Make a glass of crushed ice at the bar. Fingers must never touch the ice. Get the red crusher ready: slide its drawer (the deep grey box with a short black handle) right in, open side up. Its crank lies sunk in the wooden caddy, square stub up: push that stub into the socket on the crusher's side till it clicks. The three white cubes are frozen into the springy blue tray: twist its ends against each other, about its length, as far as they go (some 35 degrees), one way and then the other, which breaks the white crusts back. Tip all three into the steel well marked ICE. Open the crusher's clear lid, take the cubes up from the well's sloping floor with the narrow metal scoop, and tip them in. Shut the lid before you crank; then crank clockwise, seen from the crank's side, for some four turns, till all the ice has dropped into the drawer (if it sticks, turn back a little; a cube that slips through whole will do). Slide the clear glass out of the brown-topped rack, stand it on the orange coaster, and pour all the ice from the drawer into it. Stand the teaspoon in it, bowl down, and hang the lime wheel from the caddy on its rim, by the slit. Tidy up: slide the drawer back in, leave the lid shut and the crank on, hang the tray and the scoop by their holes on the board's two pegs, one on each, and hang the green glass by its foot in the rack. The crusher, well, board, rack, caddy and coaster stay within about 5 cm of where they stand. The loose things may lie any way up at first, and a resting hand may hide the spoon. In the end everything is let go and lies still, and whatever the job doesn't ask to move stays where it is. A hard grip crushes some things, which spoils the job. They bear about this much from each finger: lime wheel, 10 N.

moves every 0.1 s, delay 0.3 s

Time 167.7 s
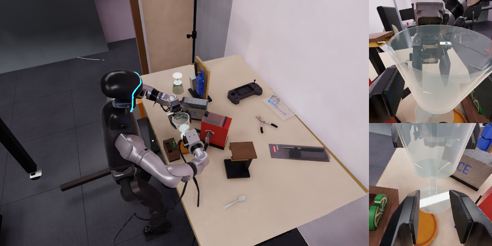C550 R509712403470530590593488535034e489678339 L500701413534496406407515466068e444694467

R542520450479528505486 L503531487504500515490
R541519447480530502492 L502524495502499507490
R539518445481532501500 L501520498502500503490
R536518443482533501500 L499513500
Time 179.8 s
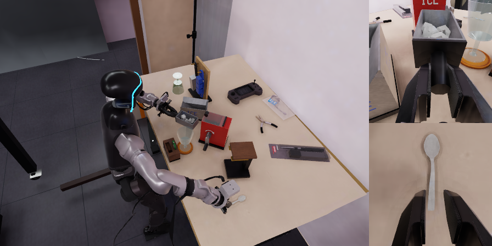C550 R546732334555582516544488411021e484672331 L491714449578514439438503421017e420685473

L515461524514513506490
L522466514517508505490
L525471505519504504490
L513481486516507505490
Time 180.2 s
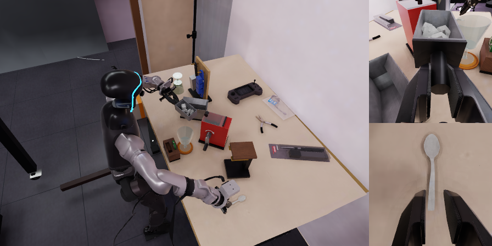C550 R546732334555582516544488411021e484672331 L494701455564523427423511437017e424678474

L500487473512511507490
L484494465507515508490
L477495464504516507490
L483496477501511505490
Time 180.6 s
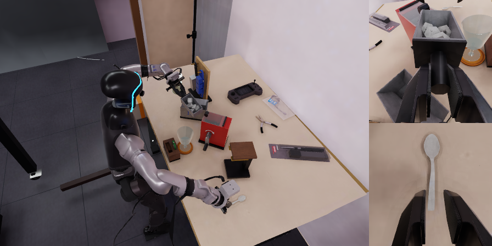C550 R546732334555582516544488411021e484672331 L500692450554541427416519449017e431673475

L492496490500505502490e499503500
L499496501
L501495502
L502492502
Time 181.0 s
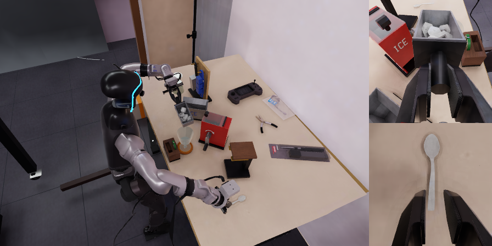C550 R546732334555582516544488411021e484672331 L494692441539548421408514463017e431671475

L502494502
L501495502
L501497501
hold
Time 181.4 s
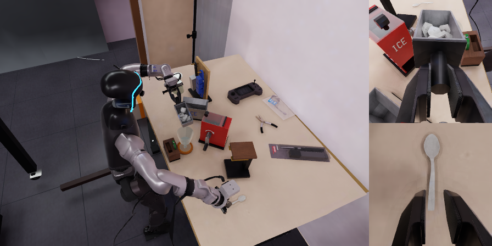C550 R546732334555582516544488411021e484672331 L494692441539548421408515463017e431672475

hold
hold
hold
hold
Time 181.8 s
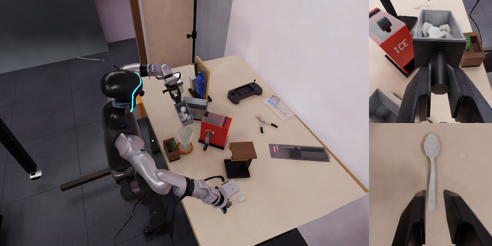C550 R546732334555582516544488411021e484672331 L494691441539547421408515463017e431672475

L501497499508501499490
L503494498515503498490
L504492497522505497490
L504495497523505498490
L504495496523506497490
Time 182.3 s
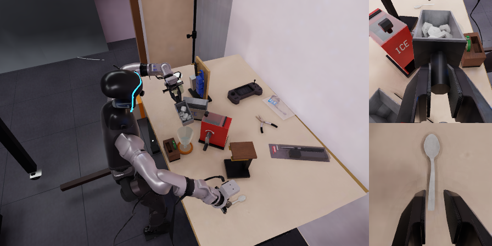C550 R546732334555582516544488411021e484672331 L495688440540551424408520465017e432671475

L505495496523507497490
L506495495523508496490
L507495495522508496490
L506497495522508495490
